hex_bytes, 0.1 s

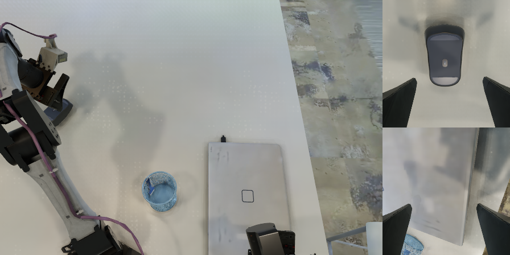R 155 764 68, 19 91 37, -5 38 -92, 87. L -429 714 477, 16 96 24, 88 -3 -48, 87. Camera 807, 0 88 48, 100 0 0

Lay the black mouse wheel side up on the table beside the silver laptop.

8008008008008008000297FB7FD81A807804802000
